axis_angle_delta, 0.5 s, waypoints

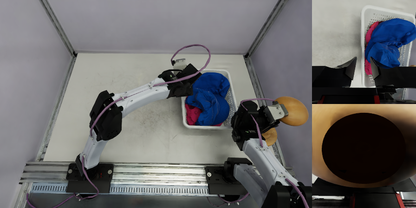R 188 -473 184, 16 -99 -6, -99 -16 2, 22. L 355 -103 156, 66 -18 -73, -1 -97 23, 48. Camera -116 13 846, 50 1 -87, 2 -100 0

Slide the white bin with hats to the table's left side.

right rotation: -0.15 0.98 0.09 0.1; gripper: 0.0
left position: 1.8 -1.1 -4.0; rotation: 0.61 0.79 0.02 0.6; gripper: 4.7
